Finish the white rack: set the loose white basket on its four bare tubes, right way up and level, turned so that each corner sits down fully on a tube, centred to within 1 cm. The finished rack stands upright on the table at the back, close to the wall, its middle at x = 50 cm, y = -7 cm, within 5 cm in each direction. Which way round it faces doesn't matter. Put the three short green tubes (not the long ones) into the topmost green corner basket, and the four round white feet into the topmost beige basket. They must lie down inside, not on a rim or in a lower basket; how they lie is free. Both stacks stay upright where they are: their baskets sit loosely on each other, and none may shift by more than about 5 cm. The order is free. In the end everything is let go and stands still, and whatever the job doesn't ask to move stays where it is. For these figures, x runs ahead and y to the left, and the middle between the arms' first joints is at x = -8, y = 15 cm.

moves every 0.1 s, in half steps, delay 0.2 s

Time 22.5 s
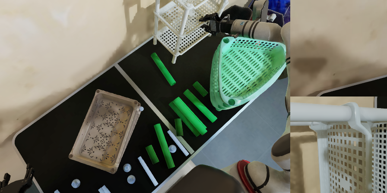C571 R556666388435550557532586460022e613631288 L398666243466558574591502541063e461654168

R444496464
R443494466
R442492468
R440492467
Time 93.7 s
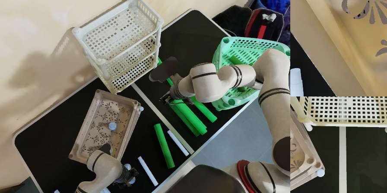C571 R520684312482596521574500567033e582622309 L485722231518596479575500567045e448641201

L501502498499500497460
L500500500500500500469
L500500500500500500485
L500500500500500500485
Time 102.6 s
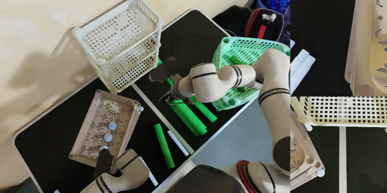C571 R520684312482596521574500567033e582622309 L480718244488599495521507598038e450632215

L500514500
L498514499
L498514499
L500510500e496494503
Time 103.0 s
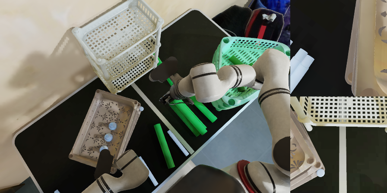C571 R520684312482596521574500567033e582622309 L480721244488599495521507598038e450633214

L502504501500502500462e496492505
L499500502502502501462
L497500501500500500476
L498500499500500500485
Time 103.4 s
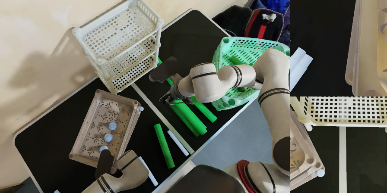C571 R520684312482596521574500567033e582622309 L480723243489599495521507597024e450633214

L498500499500500500485
L498500499500500500485
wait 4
L504470502
L507440503
L511410501
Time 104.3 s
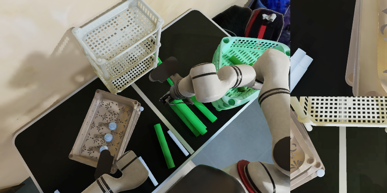C571 R520684312482596521574500567033e582622309 L480723243489599495522507597016e449632214

L510392494501500498490
L504384495502500496490
L498384499504500497490
L493404505504502497490
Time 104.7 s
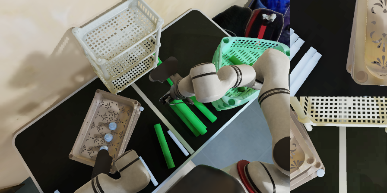C571 R520684312482596521574500567033e582622309 L483702242490599495521507598016e447625218

L486426511
L475442519501500498490
L466448528502500496490
L454468536e469452485
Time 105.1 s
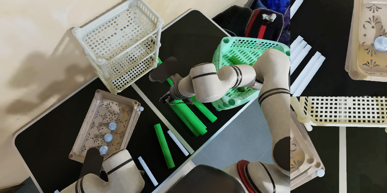C571 R520684312482596521574500567033e582622309 L481684244493600497522505598016e444615220

L448486539502498496490e471460482
L446502543
L446516543502498496490
L451520541
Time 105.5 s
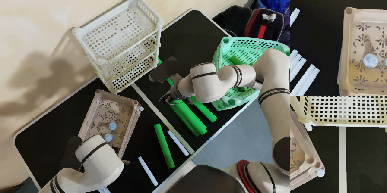C571 R520684312482596521574500567033e582622309 L473679250495600498523504597016e439608218

L450524538502496496490
L452530539
L451530536501498498490
L458536535502500496490
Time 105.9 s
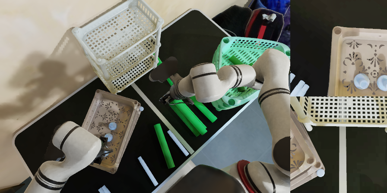C571 R520684312482596521574500567033e582622309 L460683260498600499522502597016e437609216

L461540535
L466540528
L482524520
L490522515
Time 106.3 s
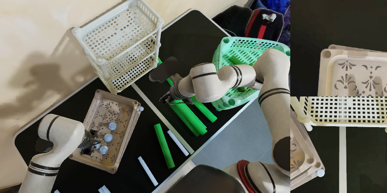C571 R520684312482596521574500567033e582622309 L451691267499600499522501598016e438610216

L490526515501500498490
L490526511
L493520510
L497518507
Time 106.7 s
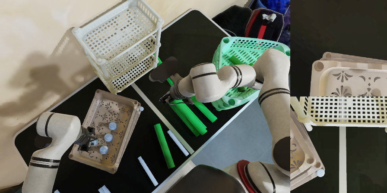C571 R520684312482596521574500567033e582622309 L447696270500600499522501598016e440612218

L499510506
L500510504
L500512504
L500514504
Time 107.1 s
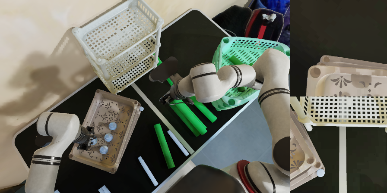C571 R520684312482596521574500567033e582622309 L446699271500600499521501598016e441613219

L498514504
L499510502
L502506501500500500518
L502504501500500500518
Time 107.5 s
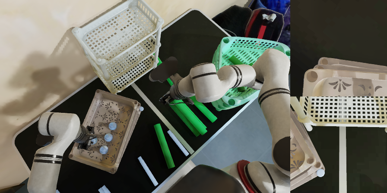C571 R520684312482596521574500567033e582622309 L445701271500600500521500598016e442614219

L502502501500500500514
hold
hold
hold
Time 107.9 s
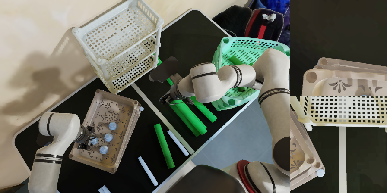C571 R520684312482596521574500567033e582622309 L445702271500600500521500598032e442614219

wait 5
L500454500
L500410500
L500398500
L503412490
L505434485
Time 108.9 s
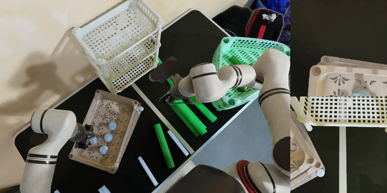C571 R520684312482596521574500567033e582622309 L446691271500600499521501598032e440609219

L507452481
L504476487
L500492496
hold
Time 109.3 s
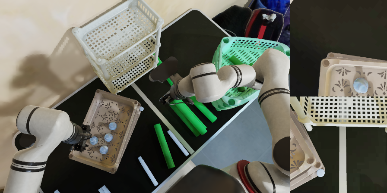C571 R520684312482596521574500567033e582622309 L447679268500600500521500598032e438603218

hold
hold
hold
hold
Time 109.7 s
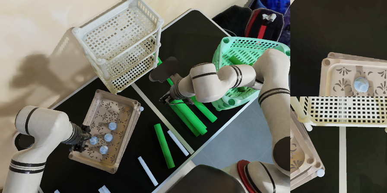C571 R520684312482596521574500567033e582622309 L447678268500600500521500598032e437603217

hold
hold
hold
hold
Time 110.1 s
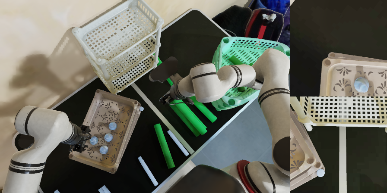C571 R520684312482596521574500567033e582622309 L447678268500600500521500598032e437603217

hold
hold
hold
hold
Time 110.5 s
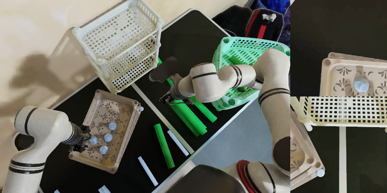C571 R520684312482596521574500567033e582622309 L447678268500600500521500598032e437603217

done
